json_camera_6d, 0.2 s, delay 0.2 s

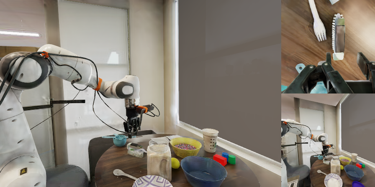R -46 244 800, 2 100 6, -52 6 -85, 50. Camera 407, -2 -100 -6
{"arm": {"position": [-0.046, 0.244, 0.800], "rotation": [0.856, 0.015, -0.517, -0.517, 0.064, -0.854], "gripper": 0.050}}

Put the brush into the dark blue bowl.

{"arm": {"position": [-0.044, 0.270, 0.802], "rotation": [0.864, 0.014, -0.503, -0.503, 0.067, -0.862], "gripper": 0.050}}
